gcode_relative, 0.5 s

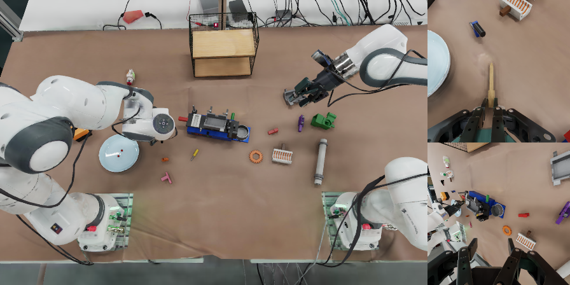R 384 -271 254, -21 60 -77, 1 -79 -61, 60. L 350 307 22, 25 28 -93, 78 -63 2, 12. Camera -57 34 1055, 33 2 -94, -1 -100 -2

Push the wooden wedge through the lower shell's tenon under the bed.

T1 G91 G1 X-0.8 Y55.1 Z-14.3 A-5.3 B2.4 C0.9 S59.5
T2 G91 G1 X-9.1 Y-14.3 Z43.2 A-0.8 B0.2 C-7.4 S0.0
